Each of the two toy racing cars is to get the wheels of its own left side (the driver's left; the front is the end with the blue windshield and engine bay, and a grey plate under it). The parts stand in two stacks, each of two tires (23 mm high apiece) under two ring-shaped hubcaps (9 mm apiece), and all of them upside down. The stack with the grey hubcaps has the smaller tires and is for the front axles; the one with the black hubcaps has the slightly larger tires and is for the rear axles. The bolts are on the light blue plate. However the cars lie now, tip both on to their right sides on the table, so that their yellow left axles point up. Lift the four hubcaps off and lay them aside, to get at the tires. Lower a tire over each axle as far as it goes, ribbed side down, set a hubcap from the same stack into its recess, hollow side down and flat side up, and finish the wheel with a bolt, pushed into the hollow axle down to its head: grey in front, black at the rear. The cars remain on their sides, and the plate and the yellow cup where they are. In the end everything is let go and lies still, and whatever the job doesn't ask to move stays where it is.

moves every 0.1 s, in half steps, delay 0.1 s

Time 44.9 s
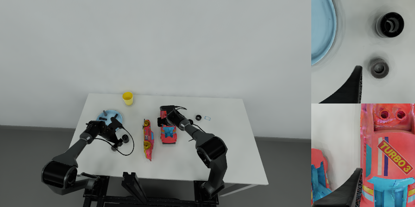C555 R520735377500594535600498503098 L440734348516598513574497432091

R494490492
R494490494
R496490494
R496490496
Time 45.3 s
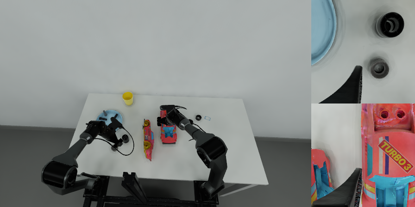C555 R520734377500594534600499502098 L440734348516598513574497432091

R496490496
R496492498
R498496498
hold
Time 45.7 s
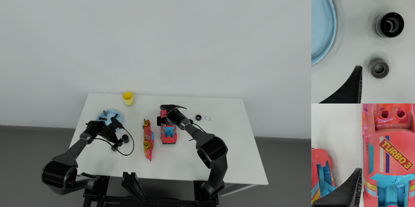C555 R519733376499594533600500501098 L440734348516598513574497432091

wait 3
R500508502
R502518504
R502536506
R500550508
R503548510
R505546512
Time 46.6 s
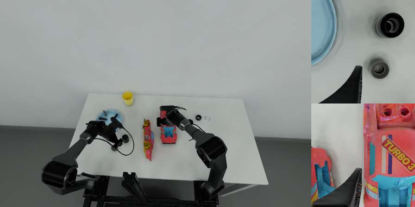C555 R519736376499594533600501502098 L440733348516598513574497432091

R505540512
R507538512
R507534512
R507530512500504498500
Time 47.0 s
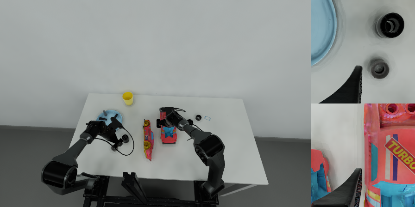C555 R518741377498594533600501503098 L440733348516598513574497432091

R507524510
R508524507
R507524510
R507526510
